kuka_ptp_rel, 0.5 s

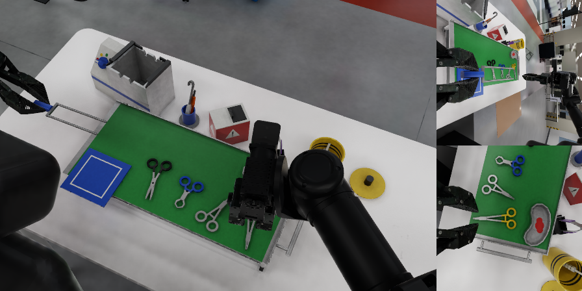R joints -57 -61 64 -113 -149 55 -80, 357 -219 146, 10 3 -99, 23 -97 -1, 24. L joints -25 79 -42 -88 53 -16 -76, 382 281 232, -1 -91 -42, -100 1 -1, 14. Camera -14 -316 1007, 50 23 -83, 42 -91 0

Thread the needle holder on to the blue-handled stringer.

R: PTP_REL {A1 3.01, A2 1.24, A3 2.59, A4 2.14, A5 9.90, A6 -1.10, A7 7.15}
R: GRIP(23.9)
L: GRIP(0.0)
